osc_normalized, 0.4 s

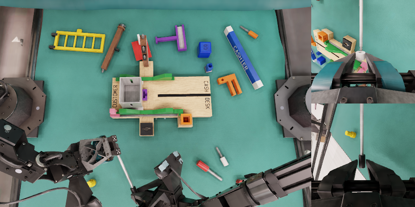R -247 61 63, 4 78 -62, 43 -58 -69, 14. L -127 130 101, 15 -46 -87, -26 83 -48, 20. Camera -130 10 673, 22 0 -98, 0 -100 0

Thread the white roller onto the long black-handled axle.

[0.002, 0.004, -0.002, 0.000, 0.000, 0.000, 1.00, 0.017, -0.010, 0.002, 0.000, 0.000, 0.000, 1.00]
